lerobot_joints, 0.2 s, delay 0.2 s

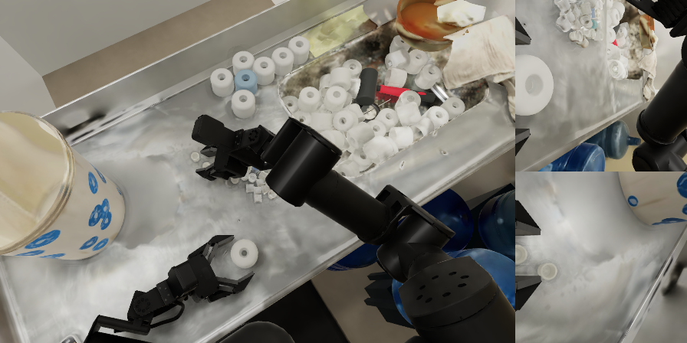R joints -11 -26 20 -123 0 71 41, 464 -113 160, 47 53 -71, 75 -66 0, 41. L joints 6 30 -38 -124 3 22 -48, 239 -77 159, -2 -94 -34, -100 2 1, 78. Camera 170 -73 880, 28 -17 -94, -52 -85 0
{"right_j1.pos": -11.0, "right_j2.pos": -25.6, "right_j3.pos": 19.8, "right_j4.pos": -123.4, "right_j5.pos": 0.2, "right_j6.pos": 71.3, "right_j7.pos": 41.1, "right_grip.pos": 38, "left_j1.pos": 6.1, "left_j2.pos": 30.0, "left_j3.pos": -37.7, "left_j4.pos": -124.3, "left_j5.pos": 2.8, "left_j6.pos": 22.1, "left_j7.pos": -48.4, "left_grip.pos": 73}

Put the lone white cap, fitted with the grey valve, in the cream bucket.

{"right_j1.pos": -10.7, "right_j2.pos": -25.4, "right_j3.pos": 19.9, "right_j4.pos": -123.1, "right_j5.pos": 0.3, "right_j6.pos": 70.9, "right_j7.pos": 40.9, "right_grip.pos": 37, "left_j1.pos": 5.9, "left_j2.pos": 29.5, "left_j3.pos": -38.2, "left_j4.pos": -123.4, "left_j5.pos": 2.4, "left_j6.pos": 21.5, "left_j7.pos": -48.0, "left_grip.pos": 73}
